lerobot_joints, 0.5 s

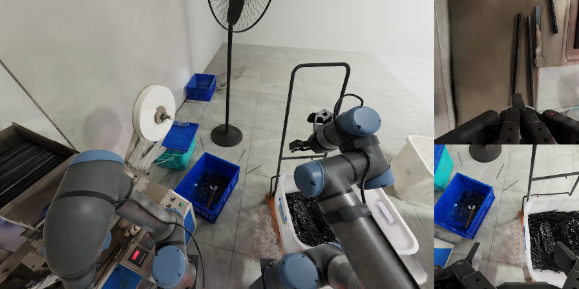R joints -72 -54 -112 -76 82 16, 376 -281 1113, 48 0 -88, -1 -100 -1, 88. L joints 14 -104 -140 -26 90 123, 36 617 657, 1 0 -100, -34 -94 0, 0. Camera -118 43 1648, 69 4 -72, 5 -100 -1
{"right_j1.pos": -72.3, "right_j2.pos": -54.1, "right_j3.pos": -112.4, "right_j4.pos": -76.0, "right_j5.pos": 82.0, "right_j6.pos": 15.6, "right_grip.pos": 100, "left_j1.pos": 14.0, "left_j2.pos": -104.1, "left_j3.pos": -139.9, "left_j4.pos": -26.1, "left_j5.pos": 89.6, "left_j6.pos": 123.4, "left_grip.pos": 0}

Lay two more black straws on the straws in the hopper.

{"right_j1.pos": -72.3, "right_j2.pos": -54.1, "right_j3.pos": -112.4, "right_j4.pos": -76.0, "right_j5.pos": 82.0, "right_j6.pos": 15.6, "right_grip.pos": 100, "left_j1.pos": 14.3, "left_j2.pos": -105.5, "left_j3.pos": -142.3, "left_j4.pos": -22.3, "left_j5.pos": 90.0, "left_j6.pos": 120.9, "left_grip.pos": 57}
